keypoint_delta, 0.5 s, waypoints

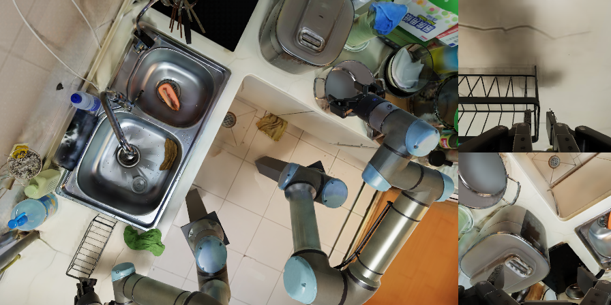R 510 917 114, -18 87 46, -90 4 -43, 87. L -344 1247 -578, -41 89 20, -44 0 -90, 20. Camera 1552, 17 98 -7, 98 -17 0

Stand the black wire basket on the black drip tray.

L492519504510500518492500482
